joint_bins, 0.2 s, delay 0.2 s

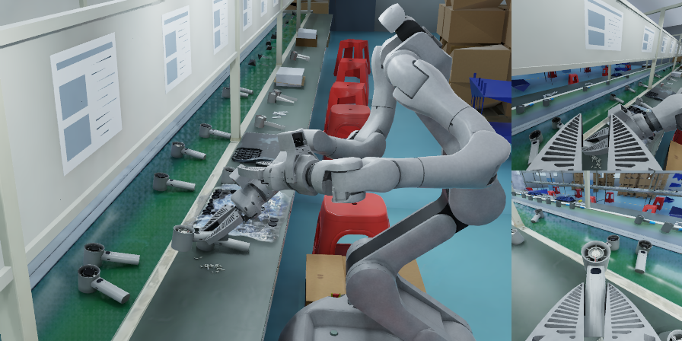R joints -44 17 -49 -96 4 -56 -20, 501 305 125, 68 47 -56, 58 -81 2, 35. L joints 108 45 -63 -108 -56 8 -70, 368 394 359, 68 -70 -22, -72 -70 0, 46. Camera 157 1777 865, 13 -93 -34, -99 -14 0

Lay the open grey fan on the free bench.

127 133 124 139 128 136 124 62 133 131 128 130 126 124 130 97
